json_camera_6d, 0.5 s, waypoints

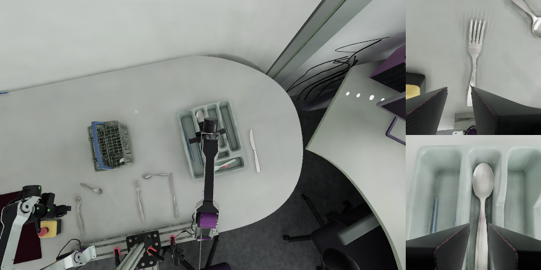R 9 -14 1008, -11 -23 97, 95 -30 3, 23. L -653 365 965, 7 40 92, 98 -21 2, 25. Camera 1094, 0 -10 -99
{"right": {"position": [0.009, -0.014, 1.008], "rotation": [-0.280, -0.925, -0.255, 0.954, -0.298, 0.035], "gripper": 0.023}, "left": {"position": [-0.653, 0.365, 0.965], "rotation": [-0.198, -0.894, 0.402, 0.978, -0.209, 0.018], "gripper": 0.025}}

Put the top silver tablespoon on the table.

{"right": {"position": [0.009, -0.014, 1.008], "rotation": [-0.280, -0.926, -0.254, 0.954, -0.299, 0.035], "gripper": 0.022}, "left": {"position": [-0.680, 0.363, 0.943], "rotation": [-0.242, -0.933, 0.266, 0.969, -0.244, 0.023], "gripper": 0.026}}
